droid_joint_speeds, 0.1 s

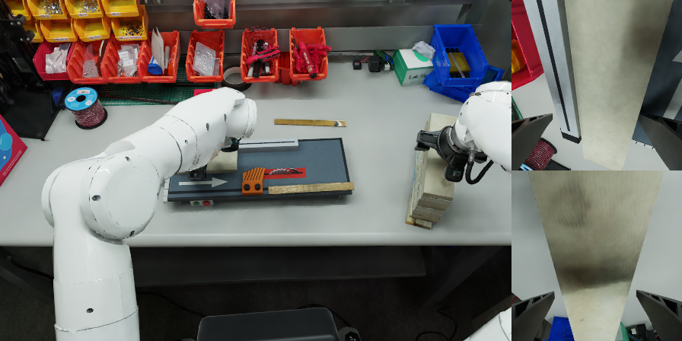R joints 69 -56 -96 -92 -15 -34 17, 517 -431 138, 42 -16 -89, 35 94 0, 80. L joints -35 -89 58 -69 -55 44 -50, 592 166 82, 33 40 -85, -94 3 -35, 81. Camera -19 0 874, 57 0 -82, -5 -100 -4

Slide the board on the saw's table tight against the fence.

[0.07, -0.04, 0.00, 0.03, 0.02, -0.09, 0.01, 0.00, 0.00, 0.01, 0.00, -0.02, 0.00, 0.01, 0.02, 0.00]
